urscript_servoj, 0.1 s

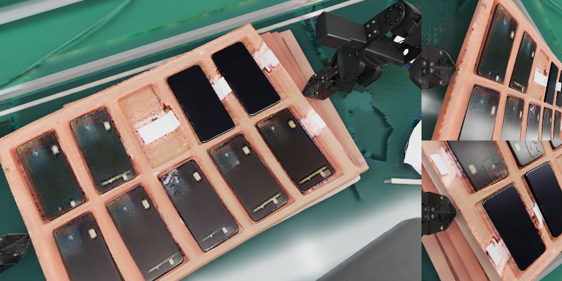R joints -4 -58 9 -117 -3 52 64, 425 -306 110, 21 39 -90, 89 -47 1, 0. L joints 11 55 2 -102 16 15 -62, 396 302 102, 29 -68 -67, -92 -38 0, 0. Camera 152 56 839, 34 -17 -93, -45 -89 0
servoj([-0.0764, -1.0061, 0.1645, -2.0416, -0.0512, 0.9153, 1.1248]) # right
rq_move(255) # right
servoj([0.1905, 0.9671, 0.0414, -1.7847, 0.2786, 0.2618, -1.0835]) # left
rq_move(255) # left

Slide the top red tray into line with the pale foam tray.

servoj([-0.0345, -1.0042, 0.1123, -2.0407, -0.0845, 0.8792, 1.1397]) # right
servoj([0.0783, 0.9380, -0.0460, -1.7851, 0.2722, 0.2797, -1.1079]) # left
